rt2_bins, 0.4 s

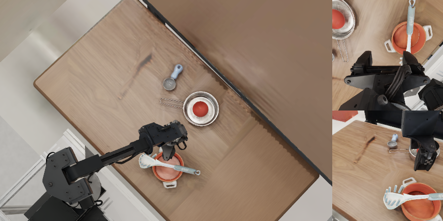R 236 -86 119, -2 2 -100, -88 -48 1, 55. Camera 119 -182 1372, 13 13 -98, 68 -73 0

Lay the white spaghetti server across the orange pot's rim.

0 132 135 131 128 128 128 0
